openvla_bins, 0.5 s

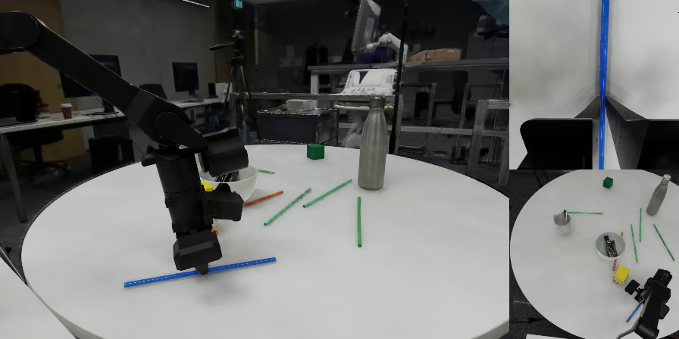R -86 159 527, 17 93 31, 26 27 -93, 5. Camera 313, -3 -96 -28

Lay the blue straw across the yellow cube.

127 96 119 128 128 128 0
